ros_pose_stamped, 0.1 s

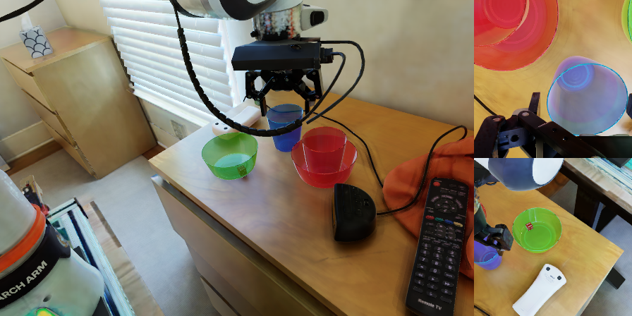R 510 34 77, 0 0 -100, -56 83 0, 88. Camera 124 -399 431, 39 69 -61, 78 -60 -17
pose: {position: {x: 0.5097, y: 0.0339, z: 0.0774}, orientation: {x: 0.290, y: -0.957, z: 0.000, w: 0.001}}
gripper: {position: 0.0882}

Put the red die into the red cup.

pose: {position: {x: 0.5085, y: 0.0341, z: 0.0806}, orientation: {x: 0.292, y: -0.956, z: 0.000, w: 0.002}}
